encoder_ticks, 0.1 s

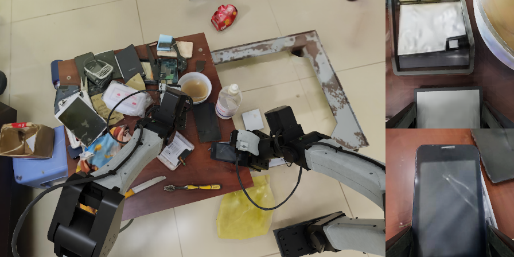R joints 10 90 37 -15 -32 -51, 275 -174 33, 21 57 -79, 92 -39 -3, 61. L joints -38 133 94 -17 -12 -16, 464 -6 18, 56 -16 -81, -31 -95 -2, 54. Camera 146 12 768, 31 -9 -95, -25 -97 1
2159,3076,2466,1876,1684,1469,61,1616,3566,3119,1852,1908,1867,54

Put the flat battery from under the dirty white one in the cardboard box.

2193,3024,2535,1814,1701,1518,43,1655,3433,3113,1761,1934,1893,39
